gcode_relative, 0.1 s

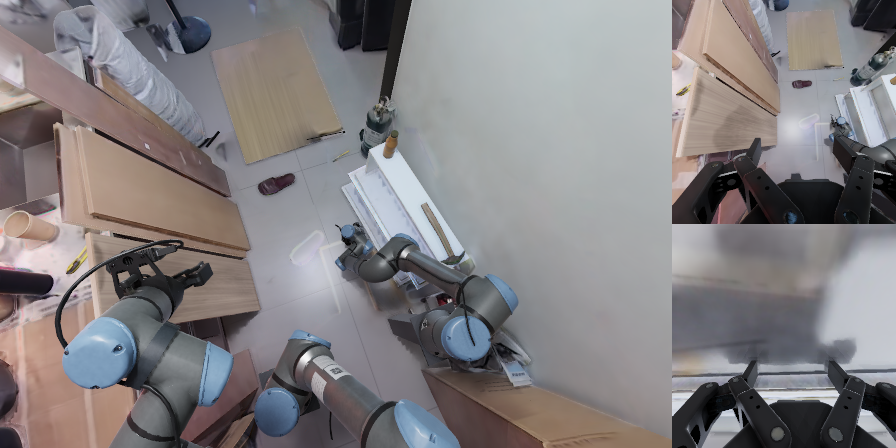R 567 -277 7, 4 -41 -91, 99 10 0, 87. L 376 335 1185, 48 2 -88, 0 -100 -2, 87. Camera 188 39 1847, 26 -9 -96, -33 -94 0

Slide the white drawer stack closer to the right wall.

T1 G91 G1 X0.0 Y-0.8 Z0.0 A-0.2 B0.1 C0.1 S87.4
